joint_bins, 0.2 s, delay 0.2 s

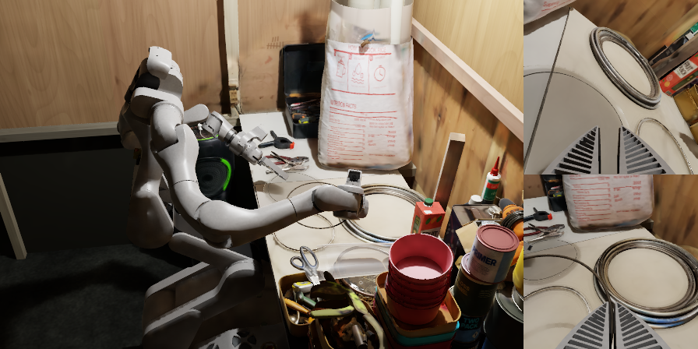R joints -44 -70 -19 -98 37 -30 67, 408 -217 200, 29 72 -63, 93 -37 0, 4. L joints 111 6 -25 -142 -59 59 -6, 259 157 73, 74 -49 -46, -9 -75 65, 21. Base. Camera -45 -1510 1237, 11 82 -56, 99 -13 0

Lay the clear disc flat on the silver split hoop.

128 128 128 128 128 128 128 0 125 129 108 146 85 141 141 48 128 128 128
